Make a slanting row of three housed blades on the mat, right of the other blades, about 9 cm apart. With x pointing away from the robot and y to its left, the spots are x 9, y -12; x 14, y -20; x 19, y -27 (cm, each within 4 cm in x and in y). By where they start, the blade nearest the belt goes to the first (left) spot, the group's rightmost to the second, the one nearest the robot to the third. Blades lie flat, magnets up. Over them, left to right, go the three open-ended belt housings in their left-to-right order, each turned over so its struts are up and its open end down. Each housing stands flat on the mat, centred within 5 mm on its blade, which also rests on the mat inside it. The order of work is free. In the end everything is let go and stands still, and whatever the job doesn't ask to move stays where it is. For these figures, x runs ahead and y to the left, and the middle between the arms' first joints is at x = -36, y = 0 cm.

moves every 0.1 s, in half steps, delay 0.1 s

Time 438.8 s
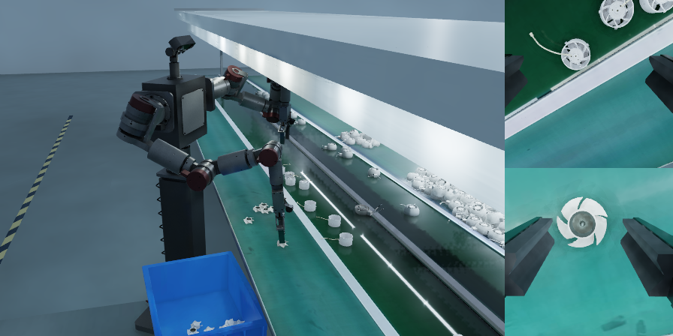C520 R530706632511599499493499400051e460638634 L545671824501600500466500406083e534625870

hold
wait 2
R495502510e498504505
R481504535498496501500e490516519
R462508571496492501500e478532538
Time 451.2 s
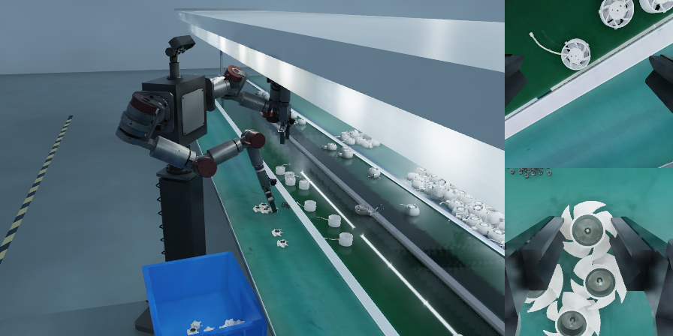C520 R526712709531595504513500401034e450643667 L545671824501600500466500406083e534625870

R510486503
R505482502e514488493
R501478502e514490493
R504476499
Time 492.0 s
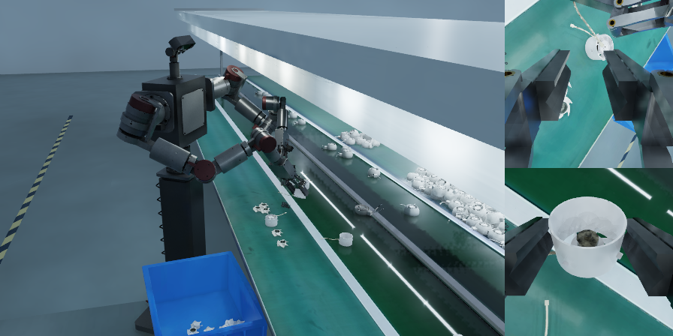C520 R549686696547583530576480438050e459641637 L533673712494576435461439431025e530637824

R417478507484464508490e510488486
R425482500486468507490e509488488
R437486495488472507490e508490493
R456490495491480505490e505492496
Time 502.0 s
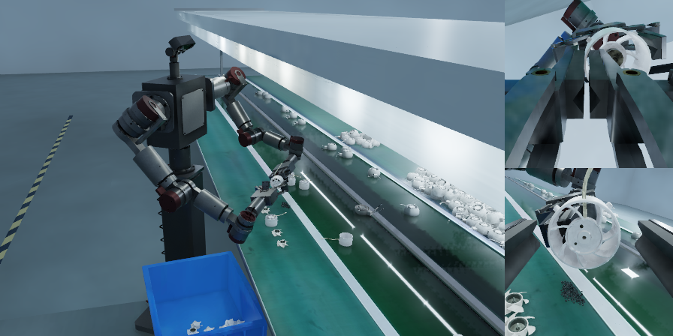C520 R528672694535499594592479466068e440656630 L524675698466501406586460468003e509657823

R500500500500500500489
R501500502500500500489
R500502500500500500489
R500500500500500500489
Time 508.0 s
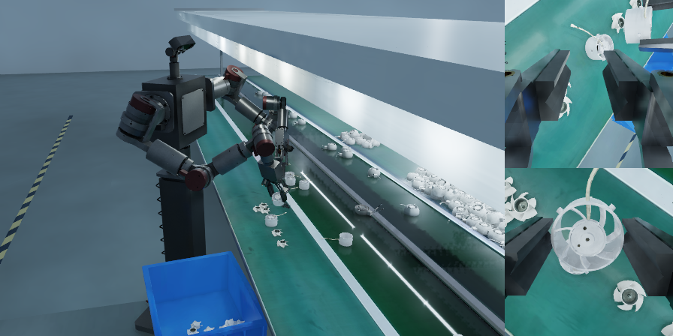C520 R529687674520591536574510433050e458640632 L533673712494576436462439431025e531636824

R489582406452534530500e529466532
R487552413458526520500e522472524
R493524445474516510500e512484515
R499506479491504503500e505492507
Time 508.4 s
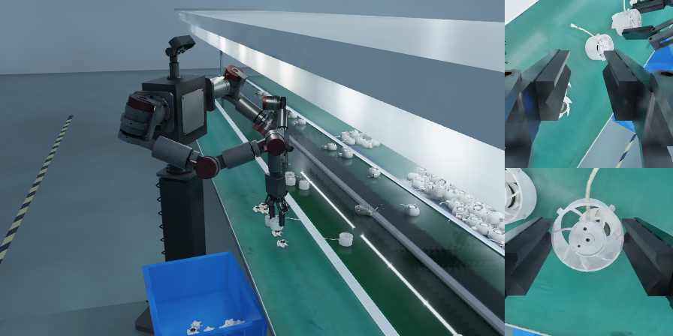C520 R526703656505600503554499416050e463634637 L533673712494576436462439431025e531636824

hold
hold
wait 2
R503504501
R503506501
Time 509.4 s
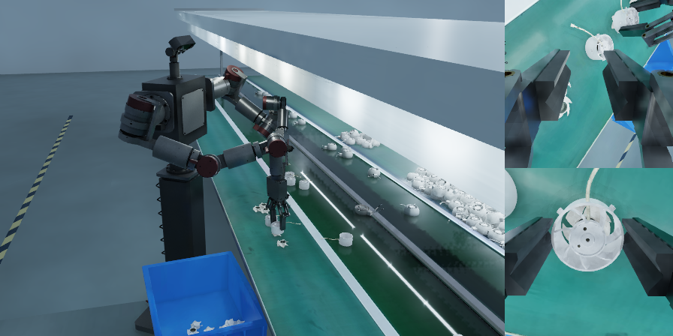C520 R527706655505600500553498415050e464634639 L533673712494576436462439431025e531636824

R500512500e494506513
R498508501e495506515
R497506503500502500514
R500502500500500500512
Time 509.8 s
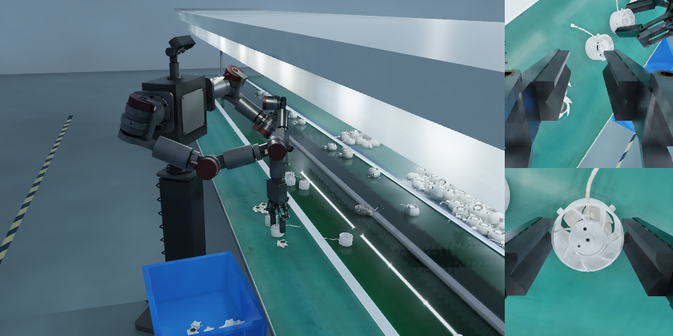C520 R527709654504600500553497415052e463635640 L533673712494576436462439431025e531636824

R500502500500500500508
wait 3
R500496500
R500492500
R500486500500500500506
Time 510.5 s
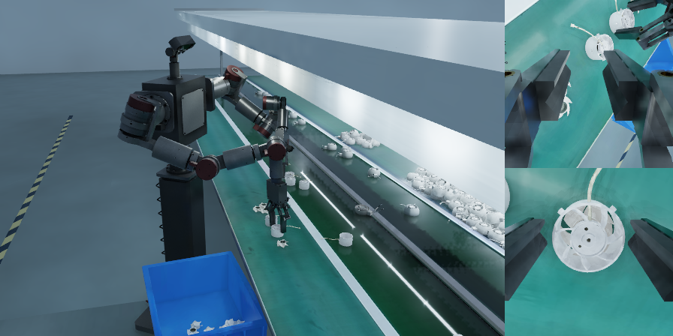C520 R527709654505600500553497415061e463635641 L533673712494576436462439431025e531636824

R499480498500500500506
R502478499500500500508
R500478500500500500506
R500478500500500500507
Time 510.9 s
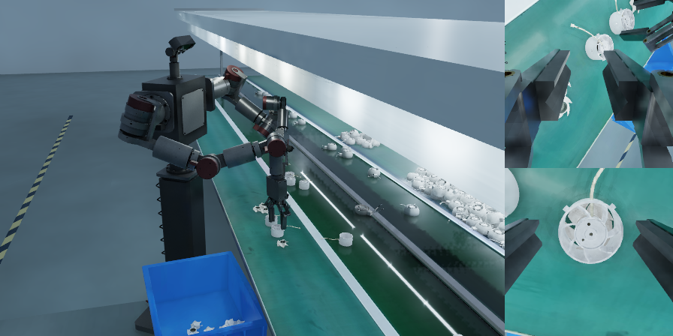C520 R527704655504600500554498416069e464633641 L533673712494576436462439431025e531636824

R502478499500500500505e503492514
R502484499500500500505e502494516
R499490504
R501494502
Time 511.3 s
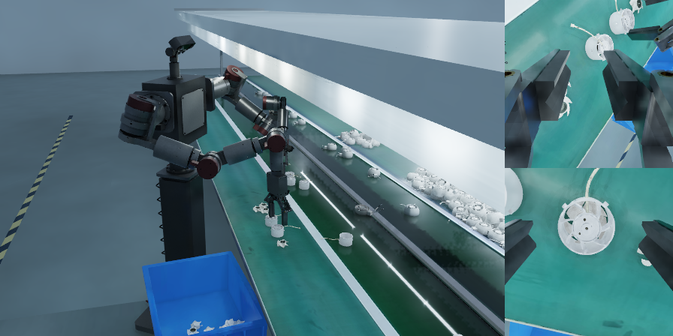C520 R527701654504600500553498415074e464632642 L533673712494576436462439431025e531636824

hold
hold
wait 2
R505502496499502498500e499502498
R519506487495508493500e498506494
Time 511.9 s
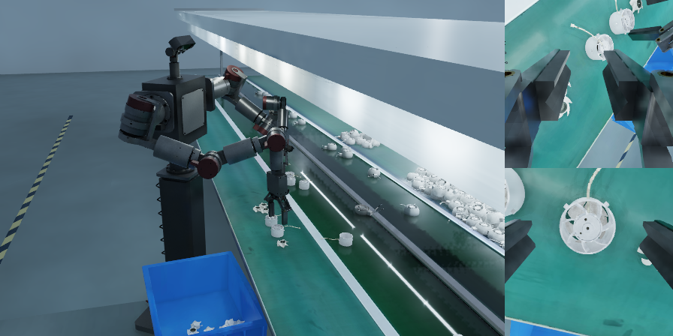C520 R527701654504600500553497415075e464632642 L533673712494576436462439431025e531636824

R540512475493514486500e497508492
R561514463490518478500e496510489
R575514454486522473500e495512485
R584512446486524469500e495512481
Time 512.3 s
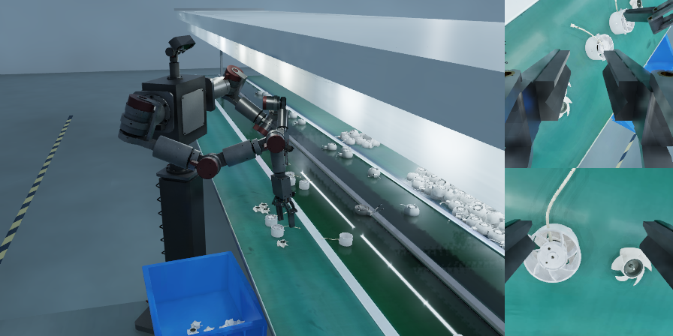C520 R540703647520598490538483409075e463634640 L533673712494576436462439431025e531636824

R593508445488526462500e491516476
R599504445491526458500e490518472
R599498449495522457500e490516472
R595494457498520454500e489518470
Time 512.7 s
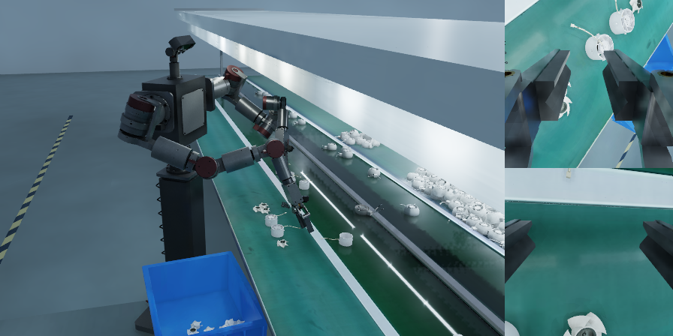C520 R559703638542588480515471405075e462637636 L533673712494576436462439431025e531636824

R588492468501516455500e486518469
R580492479506512457500e488514468
R569492492510508458500e486514467
R557494498512504462500e486514467
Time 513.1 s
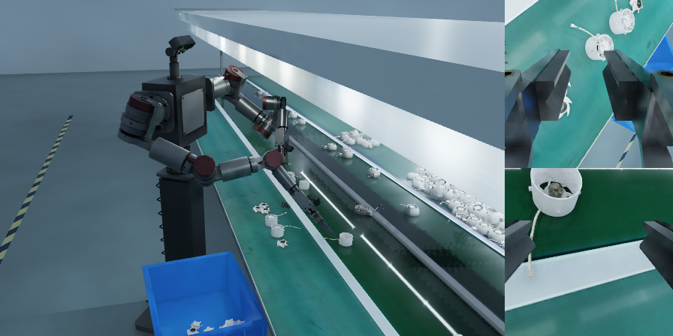C520 R578701633567570476493474404075e459640629 L533673712494576436462439431025e531636824

R543500508514500469500e486512469
R533502515516496473500e485510471
R521504518517494477500e486510473
R513508517515494482500e487508477
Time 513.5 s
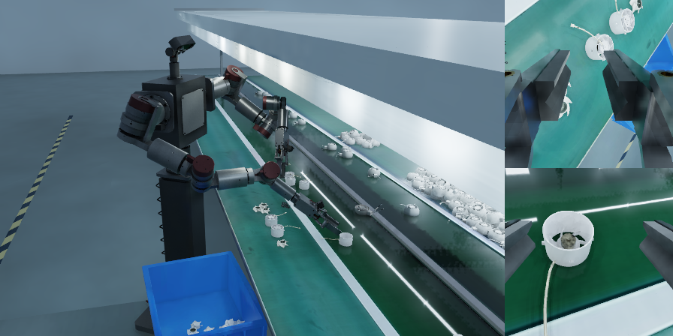C520 R587700636582555484488489401075e456643623 L533673712494576436462439431025e531636824

R507510514512496487500e491504482
R503506514510496492500e493502488
R501504508505496496500e495502491
R500504500e499500496
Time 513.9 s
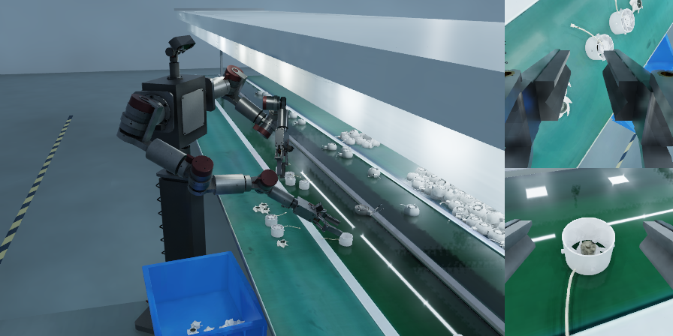C520 R589701639587548492491499400075e454644619 L533673712494576436462439431025e531636824

hold
hold
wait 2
R504500499
R508500499
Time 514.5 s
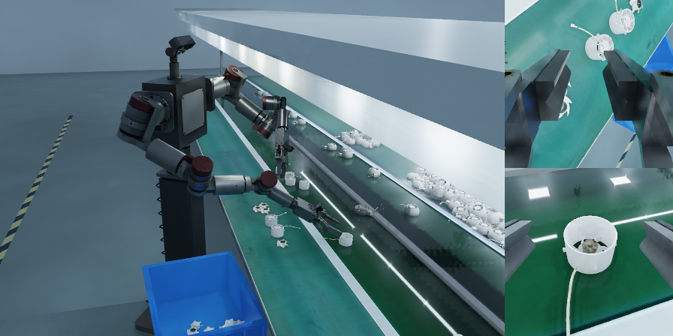C520 R589702639587548492492500400075e454644619 L533673712494576436462439431025e531636824

R516500498502502499500
R522502496e508502533
R519510499e505506537
R510522503
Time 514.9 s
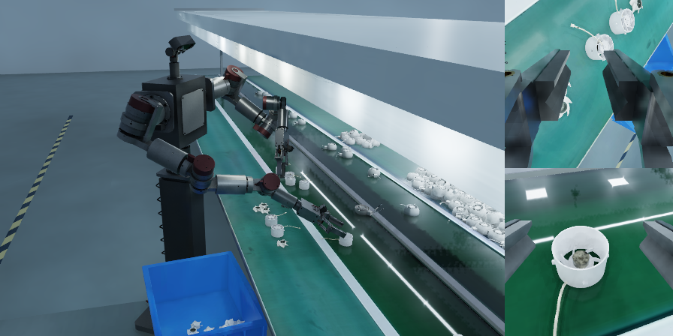C520 R592702637587548491491499400075e456643623 L533673712494576436462439431025e531636824

R506524504
R506524504
R506524504
R504522505
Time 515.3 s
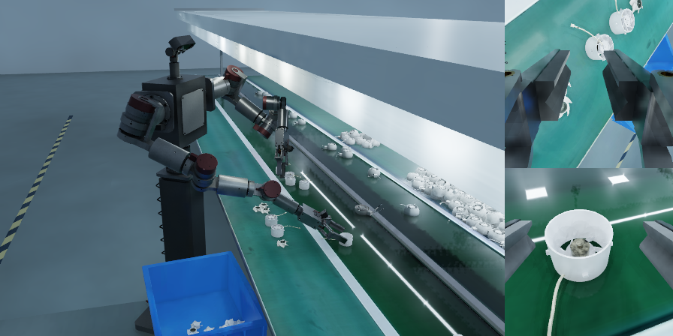C520 R593708637587548491490500400075e457643628 L533673712494576436462439431025e531636824

R502512506
R501508504
R503510501e503500525
R501506504500500500492e501500519
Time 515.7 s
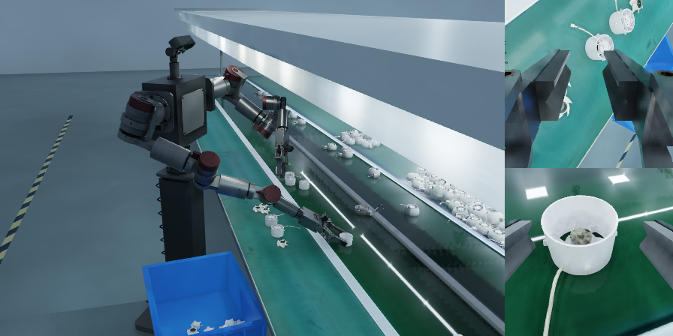C520 R594711636587548491491498400075e458643632 L533673712494576436462439431025e531636824

R500502506504502501492
R499500503500500500484
R501498502500500500484
R500500500498500501484
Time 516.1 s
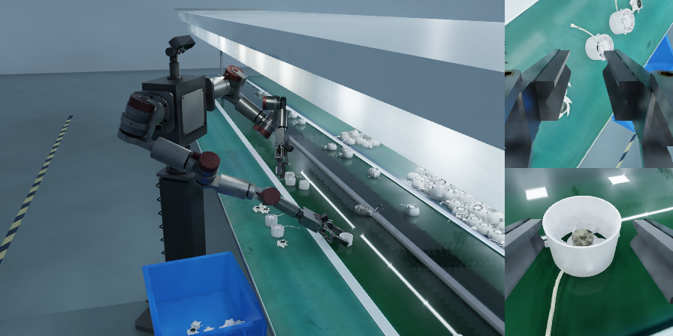C520 R594711638587548492490500400060e458643634 L533673712494576436462439431025e531636824

R500500500500500500484
R500500500500498500484
R500500500502500499492
R499500498500502500492
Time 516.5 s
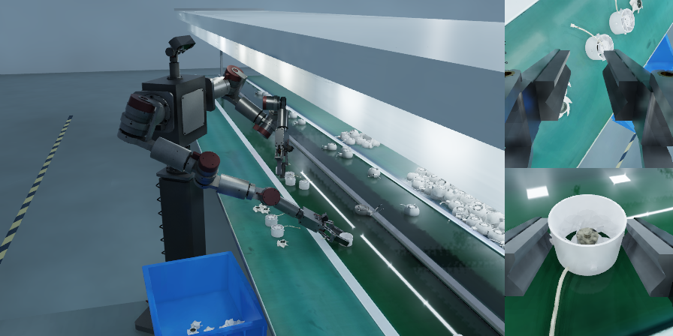C520 R594711638587548492491501400052e458643633 L533673712494576436462439431025e531636824

R498496501498500501492
R498492501
R496486499
R493480498
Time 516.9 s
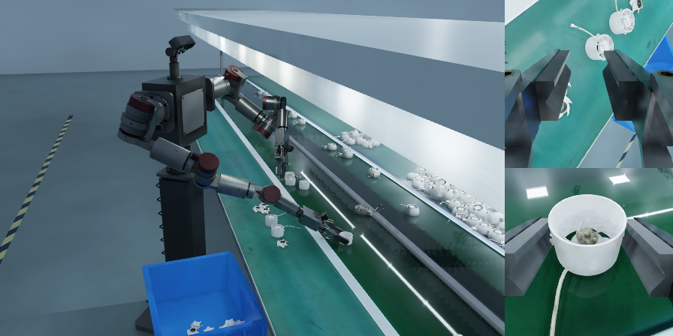C520 R594709639587548492491500400052e457644631 L533673712494576436462439431025e531636824

R490478495
R490478495
R492480495
R492480496e485512495
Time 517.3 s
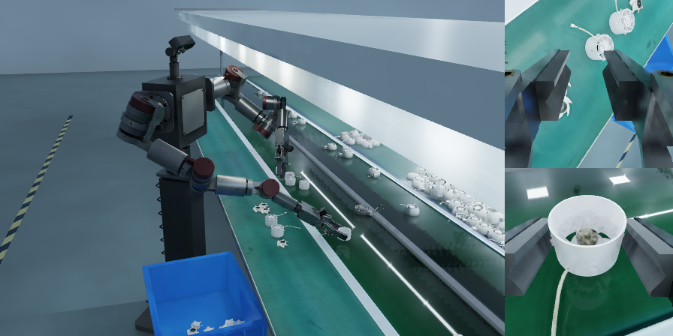C520 R592705639587548492491500400052e455645628 L533673712494576436462439431025e531636824

R495484498e487512500
R493492498
R497496497
hold
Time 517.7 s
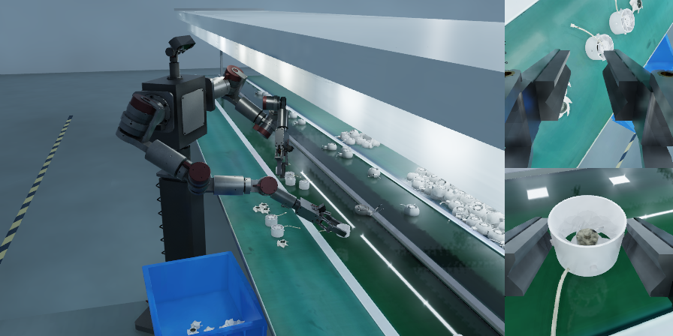C520 R591702639587548492491500400052e453647627 L533673712494576436462439431025e531636824

hold
hold
R499500504e500500500
R496500512497498503490e501500504
R490498525493494509490e503500509
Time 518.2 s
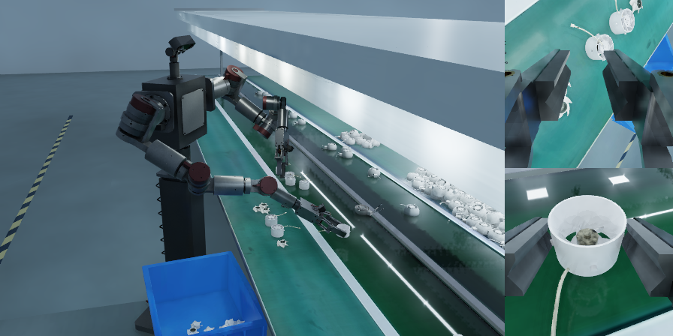C520 R591702638587549491491499400051e453647627 L533673712494576436462439431025e531636824

R486498537492490514490e503498514
R481498552490488514490e506498517
R472496563489484517490e508496521
R465494573484478521490e507496525
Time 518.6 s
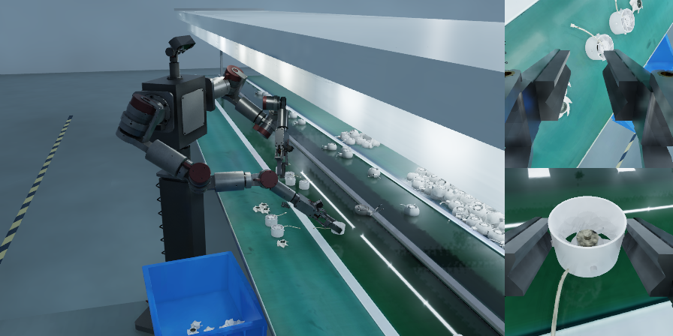C520 R587702647582557494500490401051e454646629 L533673712494576436462439431025e531636824

R457490580485476523490e508494529
R447484588486470524490e508492529
R439480590486466524490e508492529
R431476591485462523490e507492530
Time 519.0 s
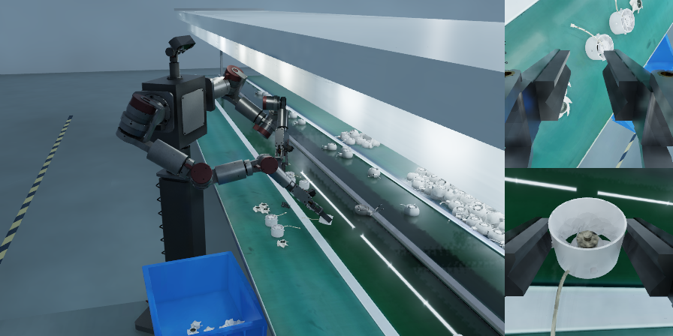C520 R575700666569572503528477407051e456645636 L533673712494576436462439431025e531636824

R424470589487458522490e507494530
R418468585489456521490e506492528
R414464580490454519490e504492528
R412462573491452516490e503494526
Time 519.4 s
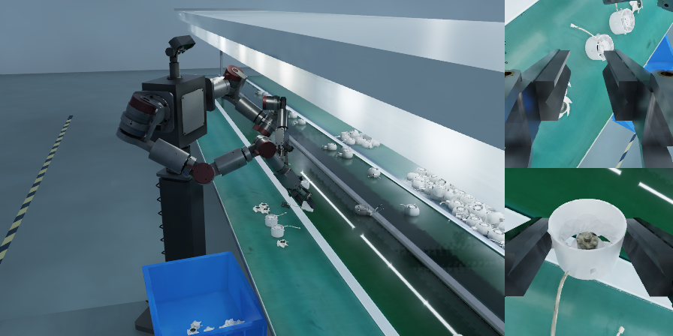C520 R559694682555582514557475422051e457643641 L533673712494576436462439431025e531636824

R413462564492454514490e503494525
R417464554493458511490e502494523
R425466546495460508490e501494521
R434470535496466506490e502494518
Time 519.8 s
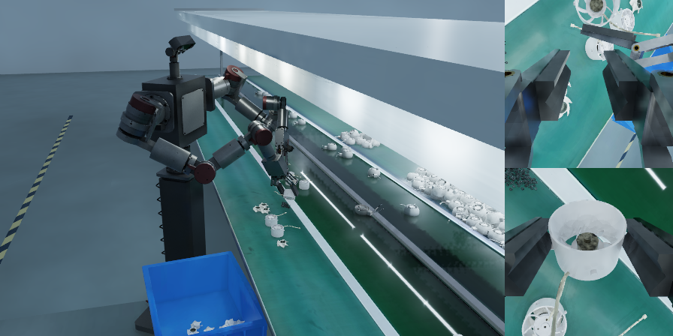C520 R539686695538589526585477452051e458642647 L533673712494576436462439431025e531636824

R446474526498472505490e501496515
R460480519499480504490e502496510
R478488510501490502490e500498506
R493496505e501500502
